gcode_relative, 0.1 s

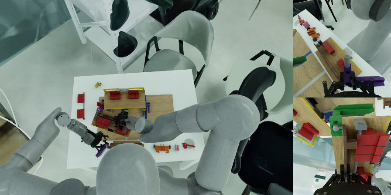R 354 91 276, 42 55 -72, -89 40 -22, 4. L 263 173 128, -41 -68 -60, -78 61 -16, 15. Camera 18 -35 1278, 40 -2 -92, -7 -100 -1

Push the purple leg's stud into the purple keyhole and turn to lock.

T1 G91 G1 X-3.9 Y0.0 Z-1.7 A-1.5 B-0.7 C3.2 S0.0
T2 G91 G1 X0.0 Y0.0 Z0.0 A0.0 B0.0 C0.0 S0.0
